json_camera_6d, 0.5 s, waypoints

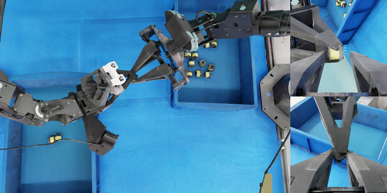R -24 -46 606, -84 53 10, -52 -84 16, 13. L -40 -37 603, 71 -33 63, -47 44 76, 30. Camera 802, 4 -21 -98
{"right": {"position": [-0.024, -0.046, 0.606], "rotation": [-0.170, -0.082, -0.982, -0.515, -0.842, 0.159], "gripper": 0.013}, "left": {"position": [-0.040, -0.037, 0.603], "rotation": [0.526, 0.836, -0.156, -0.472, 0.439, 0.764], "gripper": 0.030}}

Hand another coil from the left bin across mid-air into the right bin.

{"right": {"position": [0.082, -0.065, 0.664], "rotation": [-0.612, -0.009, -0.791, -0.324, -0.909, 0.262], "gripper": 0.000}, "left": {"position": [-0.136, 0.025, 0.625], "rotation": [0.847, 0.484, -0.220, -0.381, 0.841, 0.386], "gripper": 0.030}}
